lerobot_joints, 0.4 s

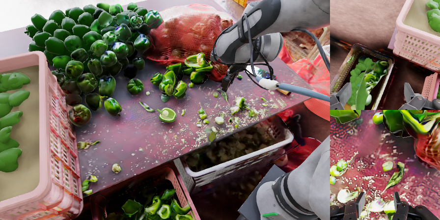R joints 7 8 -36 -144 13 151 -50, 403 -619 463, 3 2 -100, 17 -99 -1, 53. L joints 9 -64 4 -164 -1 128 12, 347 447 754, 48 1 -88, -1 -100 -2, 89. Camera 155 -11 1138, 41 -40 -82, -69 -73 1
{"right_j1.pos": 6.9, "right_j2.pos": 7.8, "right_j3.pos": -36.3, "right_j4.pos": -144.5, "right_j5.pos": 12.6, "right_j6.pos": 150.8, "right_j7.pos": -50.4, "right_grip.pos": 60, "left_j1.pos": 8.6, "left_j2.pos": -64.4, "left_j3.pos": 3.8, "left_j4.pos": -164.1, "left_j5.pos": -1.1, "left_j6.pos": 128.1, "left_j7.pos": 11.7, "left_grip.pos": 100}

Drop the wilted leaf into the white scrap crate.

{"right_j1.pos": 3.7, "right_j2.pos": 16.2, "right_j3.pos": -33.1, "right_j4.pos": -139.2, "right_j5.pos": 19.8, "right_j6.pos": 152.0, "right_j7.pos": -57.3, "right_grip.pos": 60, "left_j1.pos": 8.6, "left_j2.pos": -64.4, "left_j3.pos": 3.8, "left_j4.pos": -164.1, "left_j5.pos": -1.1, "left_j6.pos": 128.1, "left_j7.pos": 11.7, "left_grip.pos": 100}
